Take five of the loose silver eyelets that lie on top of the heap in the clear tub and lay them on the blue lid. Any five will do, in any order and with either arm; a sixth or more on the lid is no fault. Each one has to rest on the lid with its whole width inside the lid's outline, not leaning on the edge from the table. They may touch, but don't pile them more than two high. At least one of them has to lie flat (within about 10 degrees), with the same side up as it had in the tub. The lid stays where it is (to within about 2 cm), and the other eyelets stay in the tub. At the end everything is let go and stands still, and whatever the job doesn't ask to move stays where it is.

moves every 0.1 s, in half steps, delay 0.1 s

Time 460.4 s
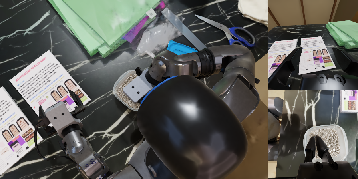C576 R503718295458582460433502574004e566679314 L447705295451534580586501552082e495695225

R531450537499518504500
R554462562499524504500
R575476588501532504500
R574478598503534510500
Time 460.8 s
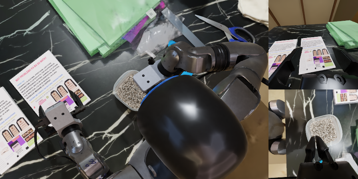C576 R513715304455583465445505583004e575675312 L447705295451534580586501552082e495695225

R575490608505536511500
R572496613507538512500
R563504605509536512500
R561512596508536508500
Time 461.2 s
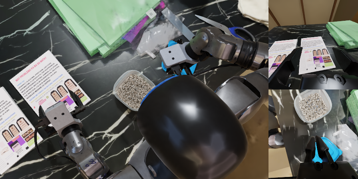C576 R529718320448582477467505594004e587670304 L447705295451534580586501552082e495695225

R548522578506532507500
R544532565505530505500
R531536546505518503500
R523538533505510503500
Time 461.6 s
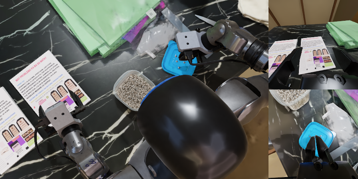C576 R538724331443581489485503599004e588671300 L447705295451534580586501552082e495695225

R511530520
R505524509
R500510506
R497502505
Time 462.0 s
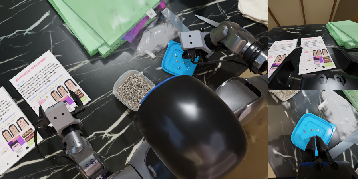C576 R539729333442581490486502599004e587673300 L447705295451534580586501552082e495695225

R497496503502498501514
R497496503502498501510
R497496503501500502506
R497494503
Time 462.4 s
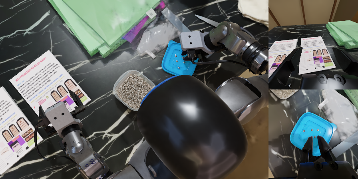C576 R539729333443581490485502599014e587673300 L447705295451534580586501552082e495695225

R497494503
R499496502
R499496502
R499496502
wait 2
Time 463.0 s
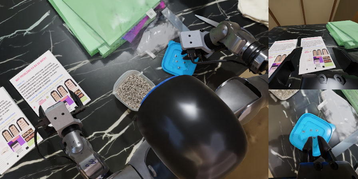C576 R539728333442581490486501599014e587673300 L447705295451534580586501552082e495695225

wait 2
R504480501
R509462502
R523440502
R535428505
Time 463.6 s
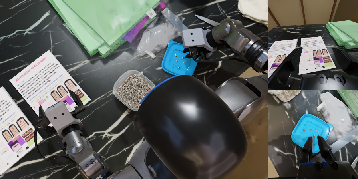C576 R541723333442581490485501599014e589670300 L447705295451534580586501552082e495695225

R537434509
R532442512
R517466508
R508482506
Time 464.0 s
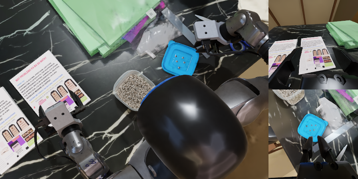C576 R547714334442581490486502599014e592665298 L447705295451534580586501552082e495695225

R501496504
R502498499
R502500499
hold
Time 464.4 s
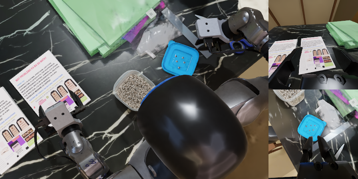C576 R547713335442581491486501599014e592664298 L447705295451534580586501552082e495695225

hold
hold
hold
hold
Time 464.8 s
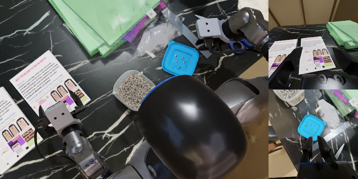C576 R547713335442581491486501599014e592664298 L447705295451534580586501552082e495695225

hold
hold
hold
hold
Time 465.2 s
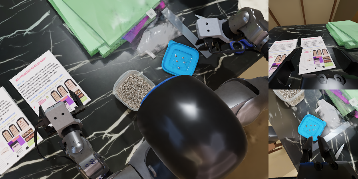C576 R547713335442581491486501599014e592664298 L447705295451534580586501552082e495695225

hold
hold
hold
hold
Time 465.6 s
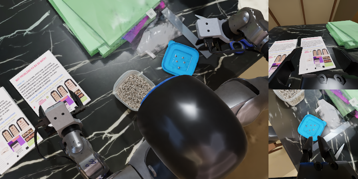C576 R547713335442581491486501599014e593664298 L447705295451534580586501552082e495695225

done
